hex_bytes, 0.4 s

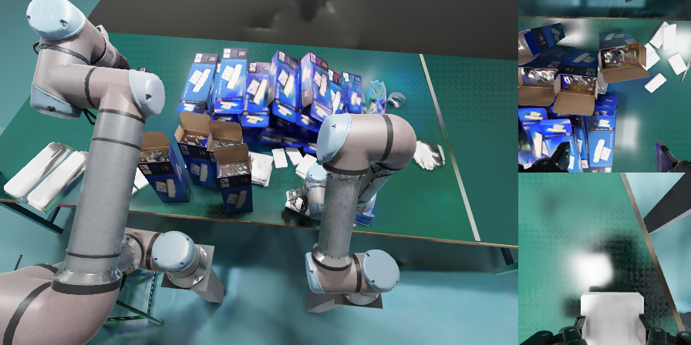R 233 1181 516, 0 100 0, -44 0 -90, 54. L -338 537 596, 0 89 46, -100 -3 8, 87. Camera 1226, 1 86 51, 100 -2 0

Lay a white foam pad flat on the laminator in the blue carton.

60E6D456C8C38346838B8800800800800800800009
